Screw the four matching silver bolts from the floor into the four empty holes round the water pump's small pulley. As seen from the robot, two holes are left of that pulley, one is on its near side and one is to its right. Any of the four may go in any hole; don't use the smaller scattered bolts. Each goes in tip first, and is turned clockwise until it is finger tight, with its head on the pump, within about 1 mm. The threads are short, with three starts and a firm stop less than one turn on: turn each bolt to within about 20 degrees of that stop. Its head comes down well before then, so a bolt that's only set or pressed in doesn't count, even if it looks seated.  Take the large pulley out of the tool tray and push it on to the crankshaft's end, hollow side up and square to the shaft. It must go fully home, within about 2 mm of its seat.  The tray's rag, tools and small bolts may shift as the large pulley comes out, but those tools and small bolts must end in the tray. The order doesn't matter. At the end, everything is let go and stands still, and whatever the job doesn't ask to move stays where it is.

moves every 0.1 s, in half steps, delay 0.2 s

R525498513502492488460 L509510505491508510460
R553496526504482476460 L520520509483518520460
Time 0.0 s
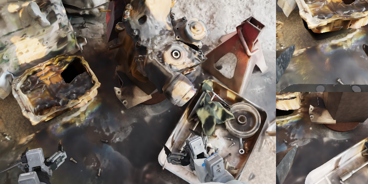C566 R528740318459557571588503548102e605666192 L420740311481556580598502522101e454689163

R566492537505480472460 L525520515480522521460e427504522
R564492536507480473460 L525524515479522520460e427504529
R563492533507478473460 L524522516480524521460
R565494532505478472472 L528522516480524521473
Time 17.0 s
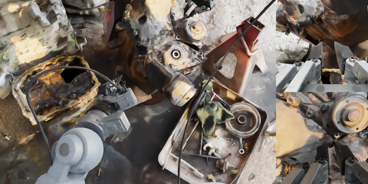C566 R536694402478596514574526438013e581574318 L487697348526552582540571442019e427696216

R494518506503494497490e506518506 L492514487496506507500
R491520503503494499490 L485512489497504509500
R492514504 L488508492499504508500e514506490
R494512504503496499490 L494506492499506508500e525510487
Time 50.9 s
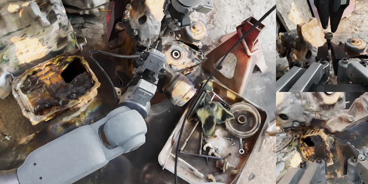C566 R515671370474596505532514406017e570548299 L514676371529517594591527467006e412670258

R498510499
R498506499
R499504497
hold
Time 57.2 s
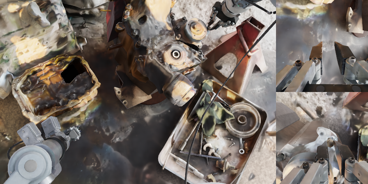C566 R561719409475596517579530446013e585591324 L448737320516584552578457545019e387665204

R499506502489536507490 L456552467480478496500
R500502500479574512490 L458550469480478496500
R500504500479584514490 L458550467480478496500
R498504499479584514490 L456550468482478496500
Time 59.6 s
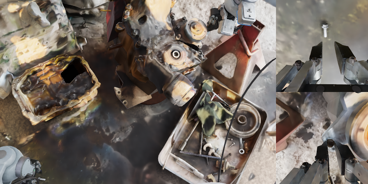C566 R560721409475596515403474504013e589597324 L407784289500600502517498599019e396675204

R501498503497510501490 L497506497
hold
hold
hold
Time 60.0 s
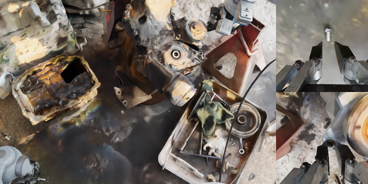C566 R560721409475596515405473514013e588596324 L405785288499600500515500599019e396676205

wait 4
R502500501500500500514 L502526501
R502500501500500500505 L501552503
L501556498
L495544496
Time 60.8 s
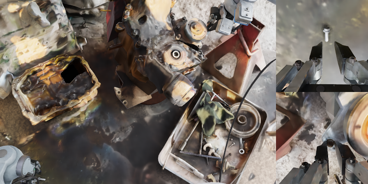C566 R560720409475596515405473514016e588596324 L406788289500600500515500599019e397677206

R502486494 L494526498
R506472494 L498514499
R508468494 L499506502502498501480
R509474492 L499502502502498501481
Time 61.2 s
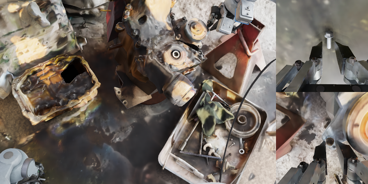C566 R561718409476596515405474514017e588595324 L406796288500600500515500599019e400679208

R504480493 L498500499500500500490
R502484494 L500500500500500500495
R504488495e488482498 L500500500500500500495
R504488495e488484498 L500500500500500500496
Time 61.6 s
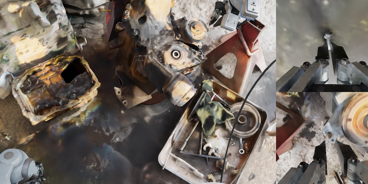C566 R562713408475596516405473514017e586589323 L406796288500600500514500599005e400679208

R504488495
R504488495
R504492495
hold
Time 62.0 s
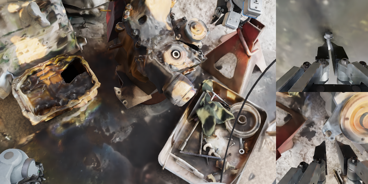C566 R563710408475596516405473514017e582585323 L406796288500600500514500599005e400679208

hold
hold
hold
hold
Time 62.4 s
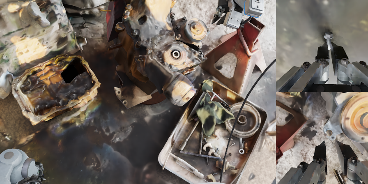C566 R564710407476596516405474514017e580583323 L406796288500600500514500599005e400679208

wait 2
R498500499503490499500 L498476499
R500500500505478497500 L498450499
R499500502505476497500 L515442518509512499495
R501500503505476497500 L538446532518522497495
R503500503508476496500 L551450532518526496495
R503500503508478496500e480496504 L549450529518528496495
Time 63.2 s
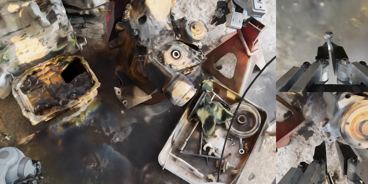C566 R563710407475596514403475498017e580583323 L407788290500600504519496598005e397676205

R502500501505476497500e473496506 L546450532520528498495
R508502501504474493500 L547452528518526497496
R509502503506476496500 L551452530518526497495e495492484
R503502503506476496500 L547452530519526500495e497494484
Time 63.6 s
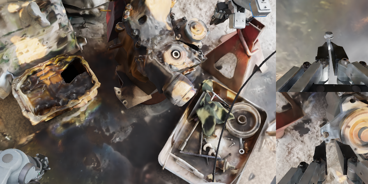C566 R562709407475596514405478479017e577583324 L416778297504599517537483591005e394673201

R503500503506476496500e475498504 L549448531521526501495
R501500503508476496500e471498505 L545448530521526501495
R508502501506476494500 L547450528518526502496
R509504497504476495500 L548452526518524502495
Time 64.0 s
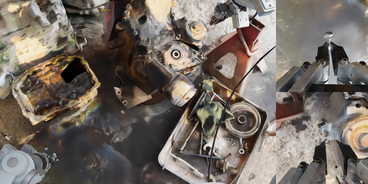C566 R562709407474596514410481461017e575583324 L425768304508595529553471580005e393671199

R504502501506474496500 L549448529520524502496
R503502503508474496500 L545448530522524505495
R502500501505476497500 L549450529522526505496
R504502499505476497500 L549448529520526504495
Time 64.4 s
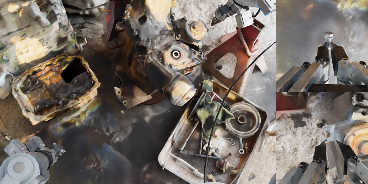C566 R563709407475596513418486444017e572583325 L433758310511591541567463565005e391669198

R503502503508476496500 L547448530519524506496
R504502501506476496500 L546448532521522507496e504506499
R503500499506474496500 L549448529521522507496e507508498
R504500501506474496500 L552450528522522505496
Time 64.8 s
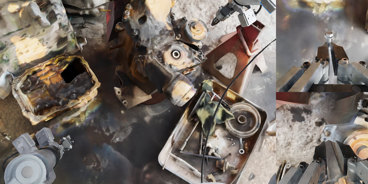C566 R563709407474596513429490430017e571584325 L442748316514584552579459546005e390668198

R502502501505474497500 L549450529523522508496
R503502503505474497500 L549450529522520509496
R506502502506476496500 L551448530522520509496
R504500501508476496500 L551450530522520509496
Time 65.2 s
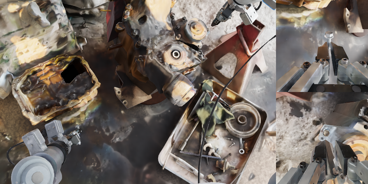C566 R563709407474596511444494417017e570584325 L450738323517576562587458527005e391669199

R490490491505474497500 L550450527522520511496
R479478480505476497500 L552450528522520511496
R466468476507474498500 L551450530522518511496
R464464469505474497500 L549452529522518511496
